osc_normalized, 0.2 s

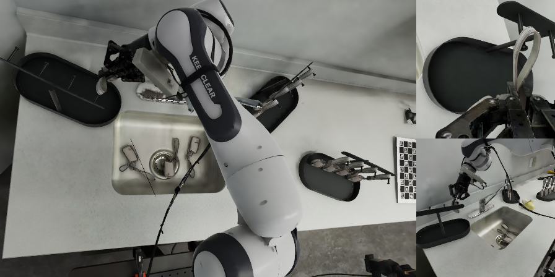R 720 209 318, -21 70 -69, 34 71 62, 9. Camera 441 204 1018, 15 -36 -92, -4 -93 36

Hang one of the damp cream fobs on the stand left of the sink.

[-0.010, 0.011, -0.010, 0.000, 0.000, 0.000, 1.00]
